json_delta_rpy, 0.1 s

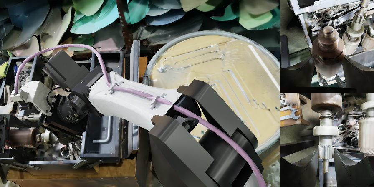R 260 268 53, -17 70 -70, 98 4 -19, 26. L 255 372 49, 33 -15 -93, 94 3 33, 49. Camera -1 7 697, 51 11 -86, 5 -99 -9

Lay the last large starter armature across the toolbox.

{"right": {"position": {"x": 0.1, "y": -1.6, "z": -8.1}, "rotation": {"roll": -0.1, "pitch": 0.1, "yaw": 0.2}, "grip": 0.00}, "left": {"position": {"x": -0.1, "y": -1.8, "z": -8.0}, "rotation": {"roll": -0.2, "pitch": -0.2, "yaw": 0.1}, "grip": 0.06}}
